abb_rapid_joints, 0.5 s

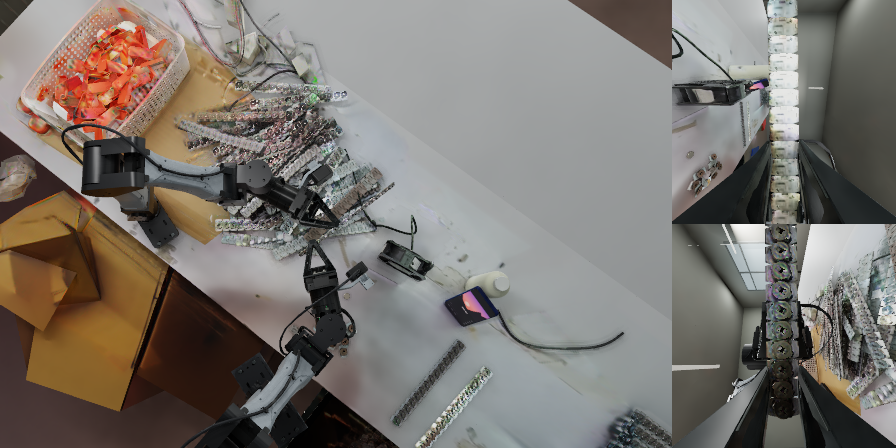R joints 15 75 25 49 -53 90, 285 -63 227, 38 93 -2, -2 -1 -100, 30. L joints -32 96 43 51 30 -90, 347 -41 226, 47 -88 -2, 2 -1 100, 30. Camera 251 -194 1323, 9 13 -99, 83 -56 0
T_ROB_R: MoveAbsJ [14.7,75.0,25.0,48.7,-53.1,90.0], vmax, fine, tool0;
T_ROB_R: g_MoveTo 29.6;
T_ROB_L: MoveAbsJ [-32.4,95.8,43.5,51.2,29.7,-89.9], vmax, fine, tool0;
T_ROB_L: g_MoveTo 29.7;

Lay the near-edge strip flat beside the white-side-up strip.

T_ROB_R: g_MoveTo 0.0;
T_ROB_L: g_MoveTo 52.1;
